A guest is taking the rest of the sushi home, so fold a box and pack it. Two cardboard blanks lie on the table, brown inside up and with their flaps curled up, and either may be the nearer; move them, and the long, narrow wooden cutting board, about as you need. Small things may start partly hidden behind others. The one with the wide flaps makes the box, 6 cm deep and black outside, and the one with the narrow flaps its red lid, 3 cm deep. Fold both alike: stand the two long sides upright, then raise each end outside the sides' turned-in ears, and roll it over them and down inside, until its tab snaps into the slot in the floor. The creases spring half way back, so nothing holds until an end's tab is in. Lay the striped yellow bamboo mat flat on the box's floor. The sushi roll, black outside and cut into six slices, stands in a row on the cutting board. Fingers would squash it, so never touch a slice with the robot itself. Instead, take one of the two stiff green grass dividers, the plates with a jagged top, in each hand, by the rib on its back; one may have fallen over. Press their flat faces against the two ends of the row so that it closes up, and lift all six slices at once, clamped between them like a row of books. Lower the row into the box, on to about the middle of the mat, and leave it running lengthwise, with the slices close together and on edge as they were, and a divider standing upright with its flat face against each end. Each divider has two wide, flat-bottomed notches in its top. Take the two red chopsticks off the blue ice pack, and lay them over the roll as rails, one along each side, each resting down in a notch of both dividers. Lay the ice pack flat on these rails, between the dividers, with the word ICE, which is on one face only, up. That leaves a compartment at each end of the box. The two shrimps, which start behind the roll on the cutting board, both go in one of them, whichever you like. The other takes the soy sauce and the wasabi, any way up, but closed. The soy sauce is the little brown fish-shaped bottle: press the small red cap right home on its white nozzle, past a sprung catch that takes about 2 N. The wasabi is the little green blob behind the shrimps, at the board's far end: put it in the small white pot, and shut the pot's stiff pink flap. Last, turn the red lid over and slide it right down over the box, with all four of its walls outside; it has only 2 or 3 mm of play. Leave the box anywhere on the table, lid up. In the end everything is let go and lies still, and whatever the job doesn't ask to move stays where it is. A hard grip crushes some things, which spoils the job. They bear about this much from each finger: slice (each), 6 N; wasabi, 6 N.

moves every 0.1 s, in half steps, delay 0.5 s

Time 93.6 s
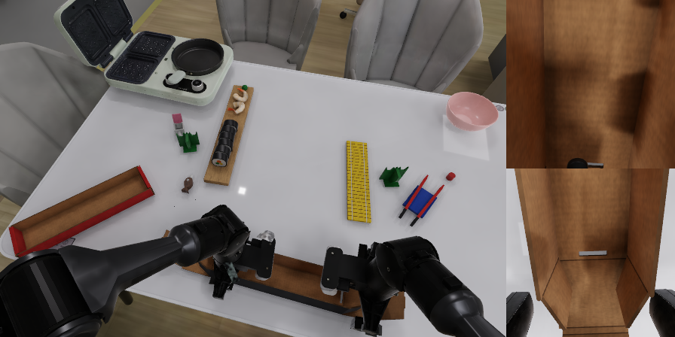C556 R557665285501600499532500595082 L488676299497600498472498404067

R505500503
R503500503
hold
R498500502502500502460
R498500502502500502460
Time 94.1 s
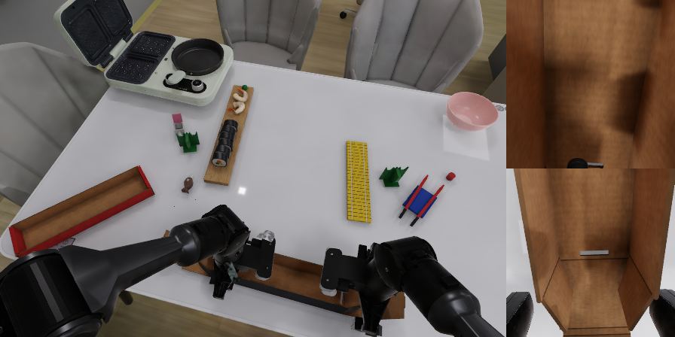C556 R557665285502600499531501595082 L488676299497600498472498404067

R498498500500500500460
R498500498500500500478
R497500497498500500490
R495500497
R495500497
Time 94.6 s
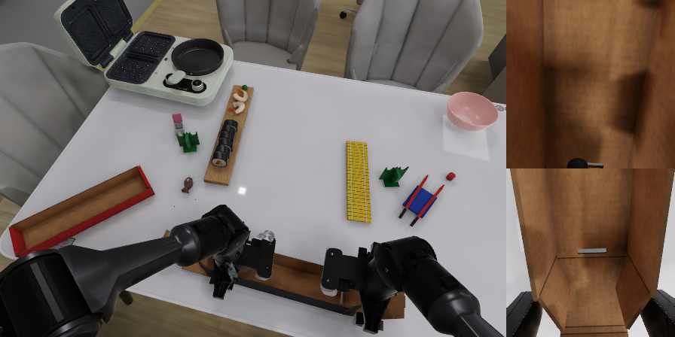C556 R558665285503600500531499595059 L488676299497600498472498404067

R495500497
R496498499
R496500499
hold
hold
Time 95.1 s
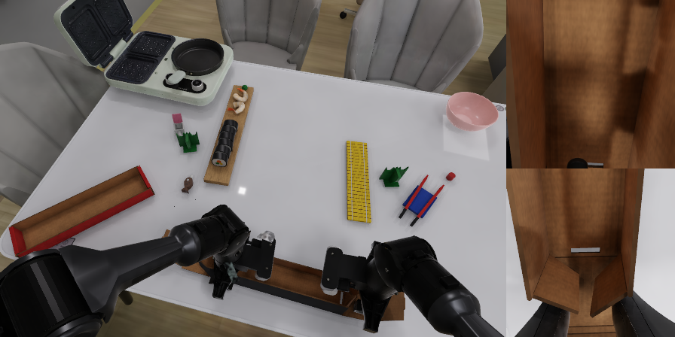C556 R558665286503600500531499595028 L488676299497600498471497404067

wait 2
R513466495506508525512 L500498500500498498514
R527432492512514551512 L500500500
R537426490512534561507 L502500500500502498496
R539442489509550557500 L502500498500504500493
R532464489499564551500 L500500500500506500494
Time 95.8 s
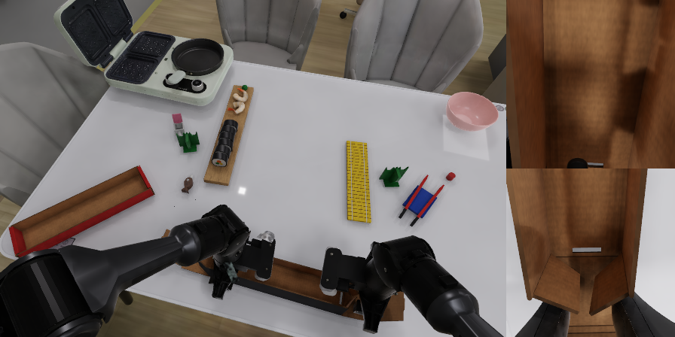C556 R558665285504600500530499595027 L488676299497600498471497404067

R532472489495570548500
R534480488490574545500
R538484487486576544500
R546494487479580542500
R552500486476580538500
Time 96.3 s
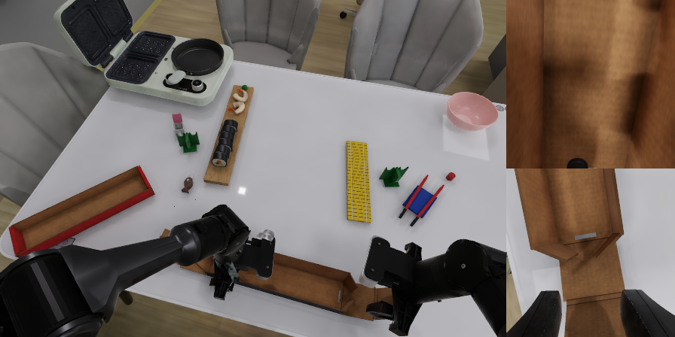C556 R563656283473596507548507587039 L488676299497600498474497403071

R556506483471580535500
R557512481467580536500
R559516480467580536500
R559518480467580534500
R547530483469568536500
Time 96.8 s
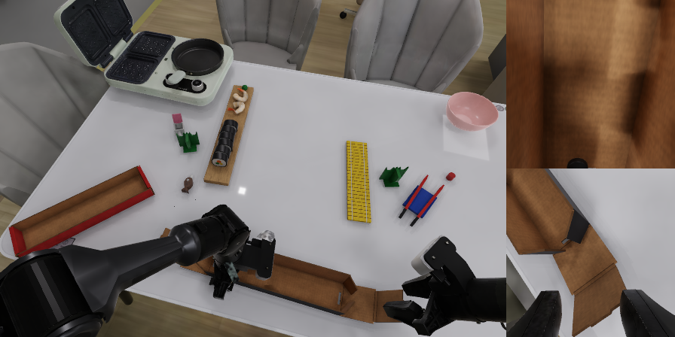C556 R571654279455587519579530553039 L488676299497600498472497404070

R536542486472558537500
R514554491481534535500
R499560496488518529500
R494548499496506519500
R494534499499504515500
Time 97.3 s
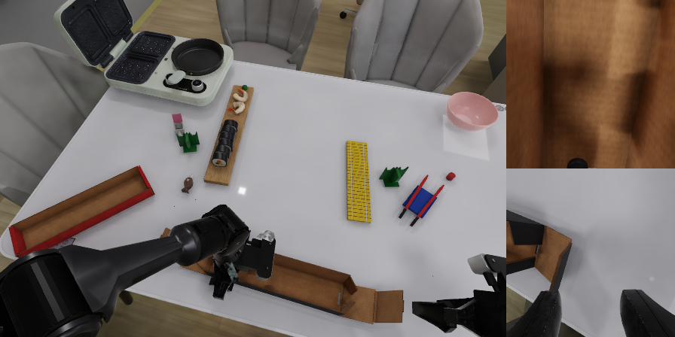C556 R583657273452583527586550498039 L488676299497600498472497404070

R493516497500504510500
R493506495500504510500
R493500495500504508500
R492498494500504508500
R492498494500504508500
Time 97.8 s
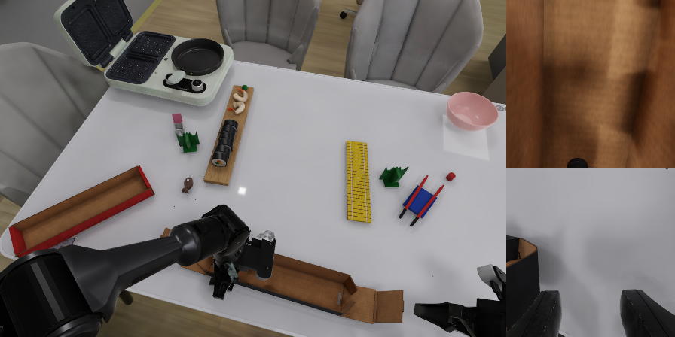C556 R586667272444579527576561477039 L488676299497600498472497404070

R492498494500504508500
R493498495502502508500
R493498495
R495498497
R495498497
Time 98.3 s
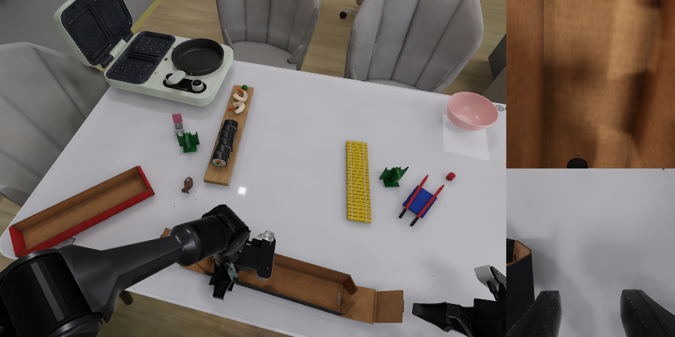C556 R586669272444578527575562477039 L488676299497600498472497404070

hold
hold
hold
hold
R479494505496496501500 L500500500500500500495
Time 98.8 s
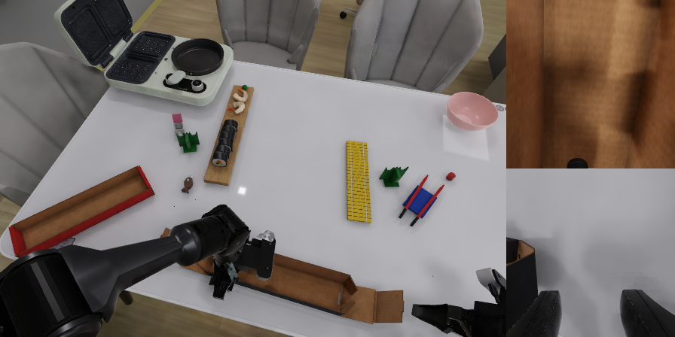C556 R585669272442576528573564476039 L488676299497600498472497404070

R456488512492494502500 L500500500500500500495
R438484516490492502500 L500500498500500500495
R430482518490492502500 L500500498500500500495
R430488518492492500500 L500500498500500500495
R432492518492494500500 L500500498500500500495
R433496521494496499500 L500500498500500500507
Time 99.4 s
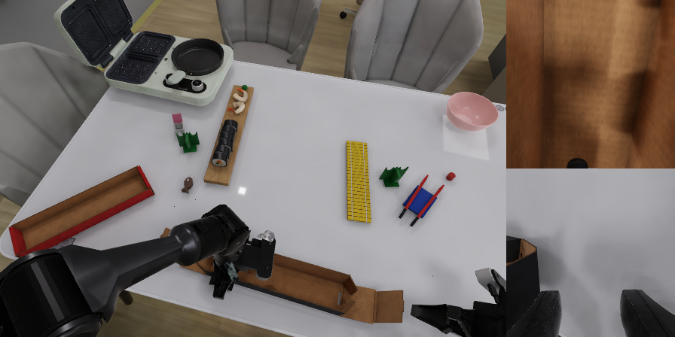C556 R583668272441576527572565476039 L488676299497600498472497404069

R434498523496498499500
R434496525
R432494526498500498500
R434486525500500502500
R434482525503502503500
